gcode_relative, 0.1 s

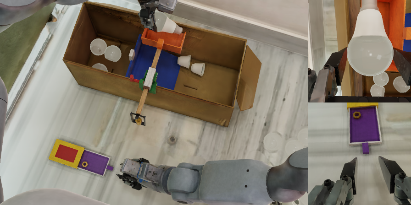R 213 129 51, 1 67 -74, 100 -1 0, 32. L 641 138 261, 8 -23 -97, -100 1 -8, 59. Camera 110 -14 1211, 29 9 -95, 30 -95 0

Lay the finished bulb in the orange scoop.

T1 G91 G1 X0.0 Y0.0 Z0.0 A0.0 B0.0 C0.0 S31.7
T2 G91 G1 X-0.3 Y-0.4 Z-4.4 A0.0 B0.0 C0.0 S44.5
